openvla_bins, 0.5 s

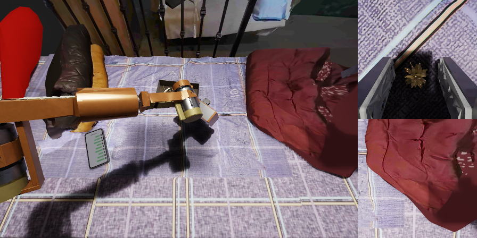R 461 -115 348, 0 18 98, 100 -3 0, 84. L 103 -20 618, 34 21 92, 70 59 -39, 27. Camera 586, 0 -45 -89

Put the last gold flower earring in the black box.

128 128 128 128 128 128 254 128 131 135 128 128 127 67
